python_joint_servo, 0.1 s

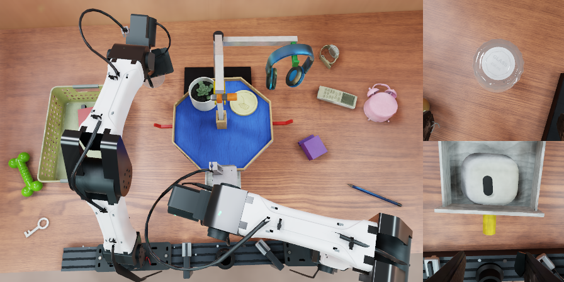R joints 73 91 76 -75 10 73, 112 7 156, 17 -5 -98, -1 -100 5, 44. L joints -8 119 103 -46 -11 -21, 510 214 139, 47 13 -87, 27 -96 0, 93. Camera 33 31 895, 32 0 -95, -2 -100 -1
right.servo_j([1.279, 1.587, 1.330, -1.304, 0.173, 1.268])
right.gripper.move(0.044)
left.servo_j([-0.146, 2.084, 1.795, -0.811, -0.197, -0.362])
left.gripper.move(0.093)

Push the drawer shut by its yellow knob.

left.servo_j([-0.137, 2.123, 1.827, -0.790, -0.195, -0.359])
